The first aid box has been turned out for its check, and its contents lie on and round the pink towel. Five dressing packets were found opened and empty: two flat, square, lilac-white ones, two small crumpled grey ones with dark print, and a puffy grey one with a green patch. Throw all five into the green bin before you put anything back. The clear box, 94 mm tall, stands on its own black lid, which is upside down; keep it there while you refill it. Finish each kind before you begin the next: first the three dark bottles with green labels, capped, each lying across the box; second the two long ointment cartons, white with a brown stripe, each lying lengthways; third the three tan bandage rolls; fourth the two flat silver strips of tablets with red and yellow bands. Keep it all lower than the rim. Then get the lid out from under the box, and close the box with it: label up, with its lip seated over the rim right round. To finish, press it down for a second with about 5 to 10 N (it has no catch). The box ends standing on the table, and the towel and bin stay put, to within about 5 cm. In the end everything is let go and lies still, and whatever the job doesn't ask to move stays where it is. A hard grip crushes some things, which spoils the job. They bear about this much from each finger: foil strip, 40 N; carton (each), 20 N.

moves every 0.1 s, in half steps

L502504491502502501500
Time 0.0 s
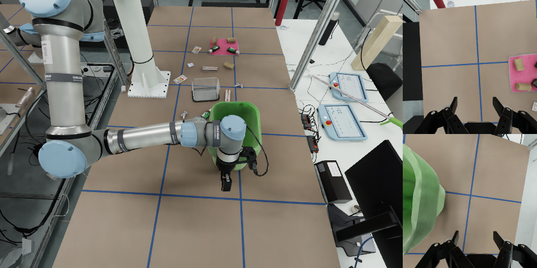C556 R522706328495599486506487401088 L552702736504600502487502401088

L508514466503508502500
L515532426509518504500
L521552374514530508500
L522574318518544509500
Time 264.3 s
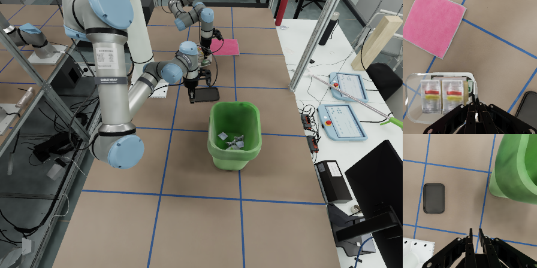C556 R489712445500600500508500400020 L510734574498600507540507409003

L449470614503560502497
L458474591503548502497
L470480567502534501497
L480488545502522501497
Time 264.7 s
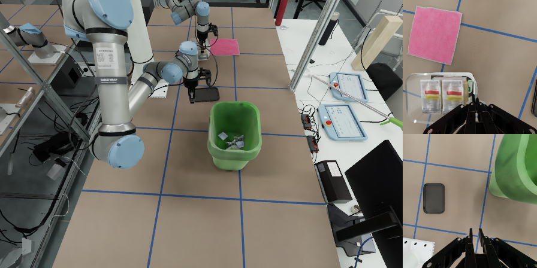C556 R489712445500600500508500400020 L505731586499600508519508402003

L487494528502512501497
L493498517502506501497
L496500509
L495502506
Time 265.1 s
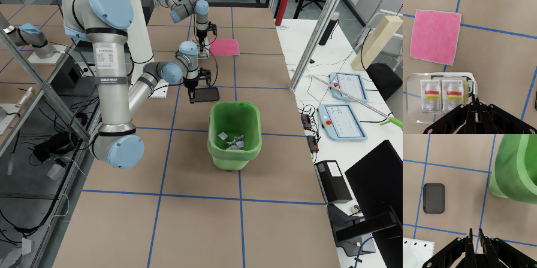C556 R489712445500600500508500400020 L504730588499600508516508402003

L496502505
L498502503
L498502503
hold
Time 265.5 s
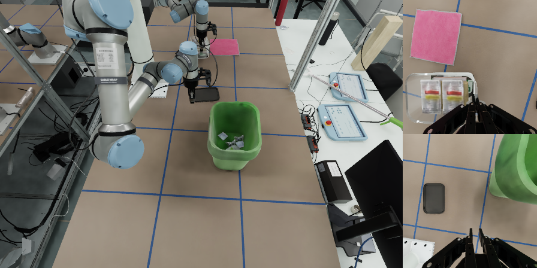C556 R489712445500600500508500400020 L504730589498600509515509402003

hold
L500512500
L501524498
L501536498
L503544500
L503548500
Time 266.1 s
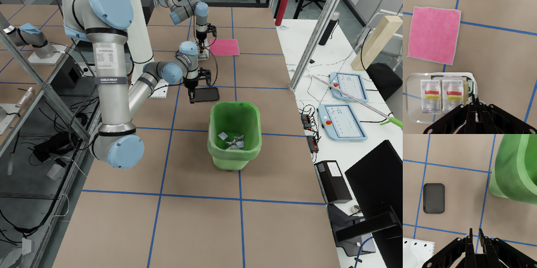C556 R489712445500600500508500400020 L504734588498600509515509402003

L503550500
L503548500
L503542500
L503536500
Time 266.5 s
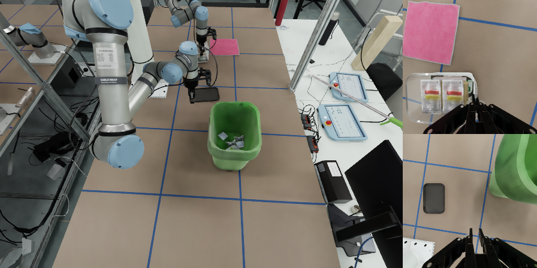C556 R489712445500600500508500400020 L504739588498600509515509402003

L502528501
L500522500
L500516500
L501512498
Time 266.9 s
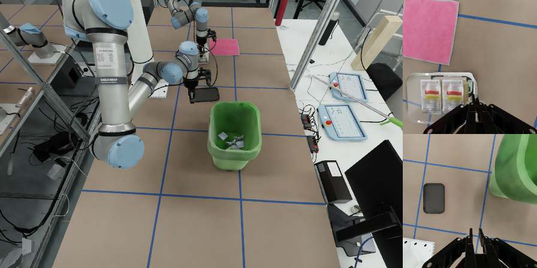C556 R489712445500600500508500400020 L504742588498600509515509402003

L503508500
L503508500
L502506501501500498514
L500506503501500498513
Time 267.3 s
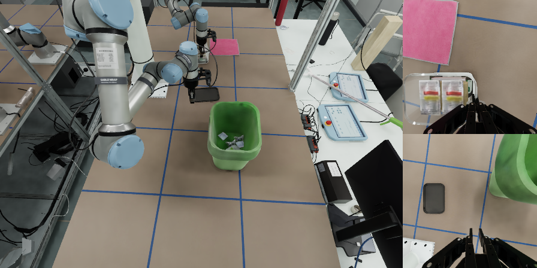C556 R489712445500600500508500400020 L504742588499600508515508402003

L500504503501500498513
L500504503500500500513
L502490501500500500507
L501476498
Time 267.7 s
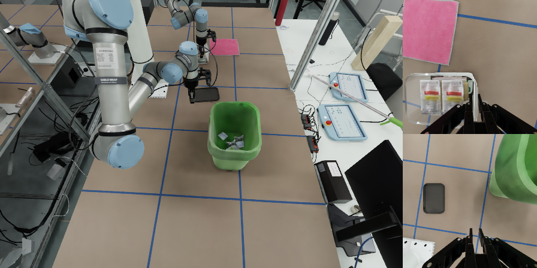C556 R489712445500600500508500400020 L504742588499600509515509402016

L502464497
L504456495
L504450495
L504456495
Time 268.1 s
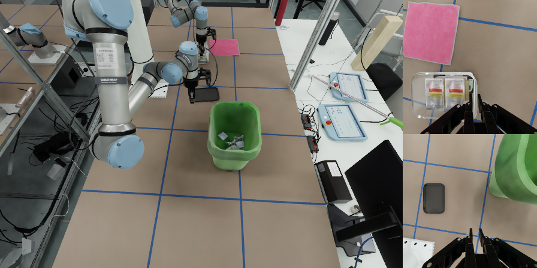C556 R489712445500600500508500400020 L504738588499600509515509402016

L504456495500500500518
L502458494500500500518
L502468494500500500518
L504476495500500500518
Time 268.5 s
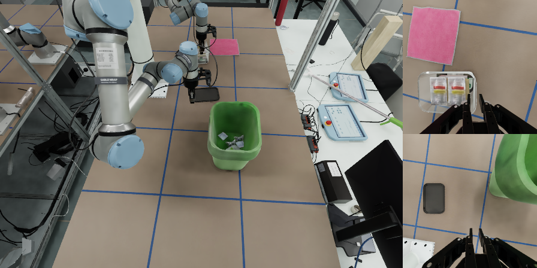C556 R489712445500600500508500400020 L504733588499600509515509402030

L502486497500500500509
L502492497
L502494497
L502496497
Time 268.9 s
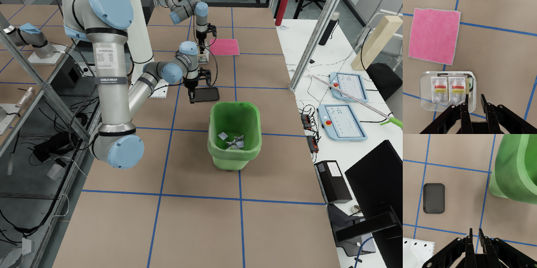C556 R489712445500600500508500400020 L504732588499600509515509402035

L502496497
L501498498
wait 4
L505494494
L521476475
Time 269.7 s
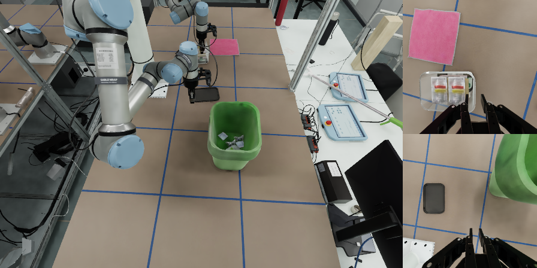C556 R489712445500600500508500400020 L504731587499600509515509402035

L542444446497502500500
L567404413497504500500
L589358382497508500500
L604310358497510500500
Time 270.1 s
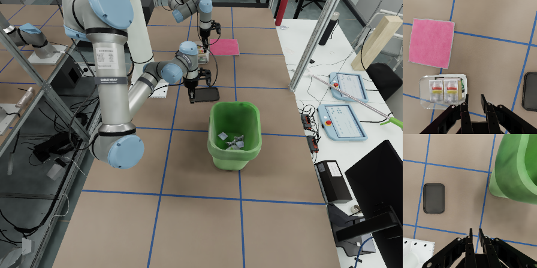C556 R489712445500600500508500400020 L511721578499600508513508401035

L584338386497508500500
L587300378497508500500
L581264376494510501500
L562304402497508500500
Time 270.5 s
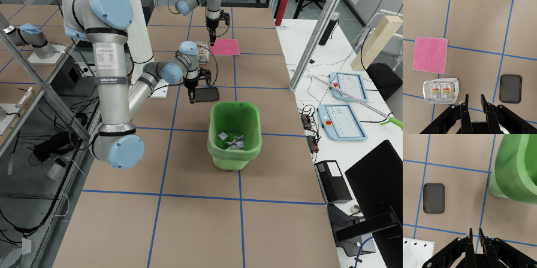C556 R489712445500600500508500400020 L522698563499600506510506401035

L559264397494508501500
L546236400493510500500
L533284422496508499500
L520260425494508498500
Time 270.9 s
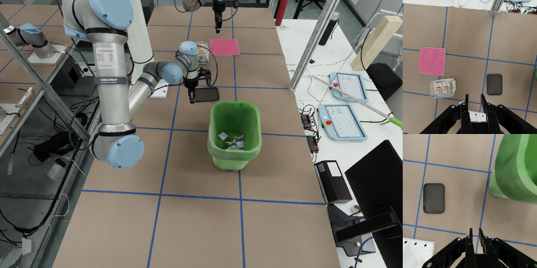C556 R489712445500600500508500400020 L528670551499600504506504400035

L505256432494508498500
L493252438494508498500
L485272449494506498500
L483320463496506499500
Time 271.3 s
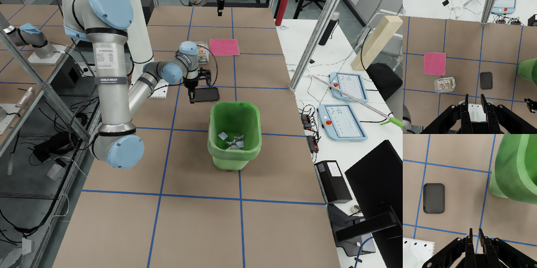C556 R489712445500600500508500400020 L528642543500600501503501400035

L485380477
L489430487
L495464494
L497482498
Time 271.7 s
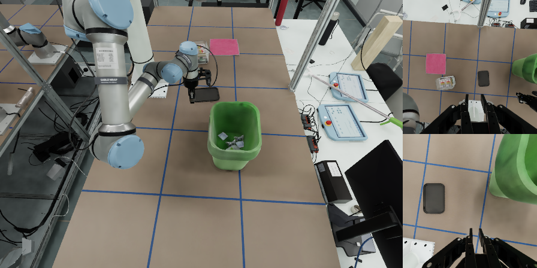C556 R489712445500600500508500400020 L527630541500600500501500400035

L498494499
hold
L502506501
L502506501
L502506501
L502506501
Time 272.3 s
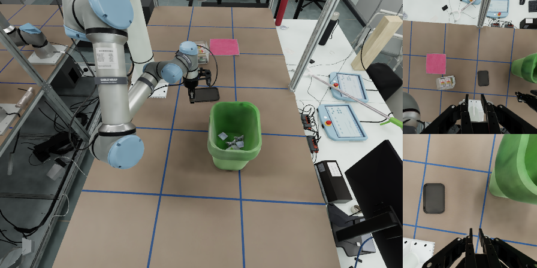C556 R489712445500600500508500400020 L527629541500600500501500400035

L502506501
L500506500
hold
hold
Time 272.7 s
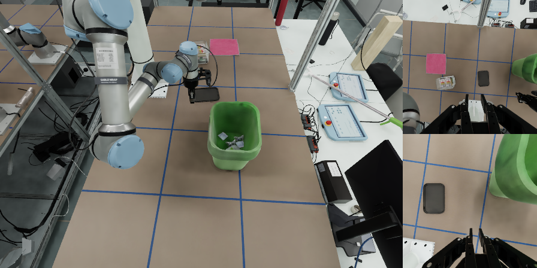C556 R489712445500600500508500400020 L527630541500600500501500400035

hold
R507510508
R522532534
R544566575
R567602629
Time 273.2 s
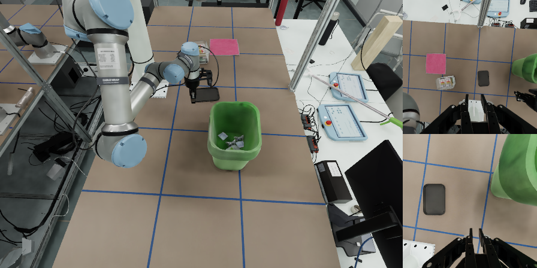C556 R492715448500600500508500400020 L527630541500600500501500400035

R582630685
R567608659
R568618697
R564618731
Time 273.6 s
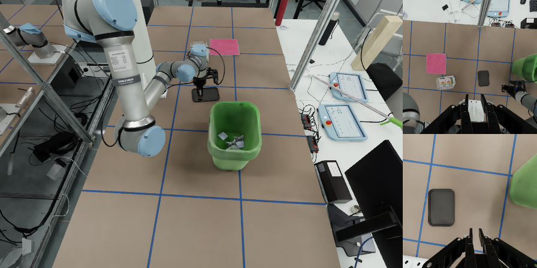C556 R501729468500600500508500400020 L527630541500600500501500400035

R548594692
R541594724
R530584739
R520564691
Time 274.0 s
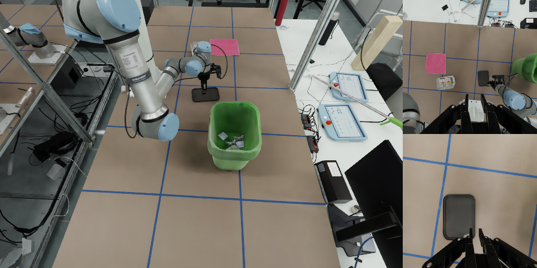C556 R506741494500600500508500400020 L527630541500600500501500400035

R513556698
R506544681
R501532650
R499522609
